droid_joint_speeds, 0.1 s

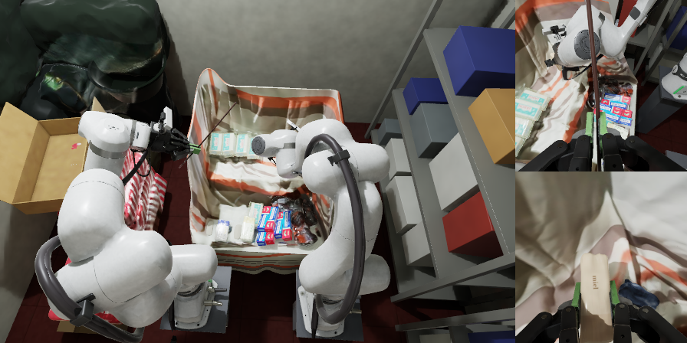R joints 5 25 16 -121 -83 137 129, 617 -136 101, 52 -46 -72, -65 -76 1, 33. L joints 7 -29 21 -142 -46 94 108, 377 231 403, 15 -83 -53, -96 -26 14, 9. Camera -193 -9 1240, 51 3 -86, 5 -100 0

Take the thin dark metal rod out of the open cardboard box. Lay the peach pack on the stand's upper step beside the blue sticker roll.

[0.04, 0.25, -0.06, 0.14, -0.16, 0.01, 0.16, 1.00, -0.14, -0.03, -0.03, -0.15, -0.23, 0.06, 0.23, 1.00]
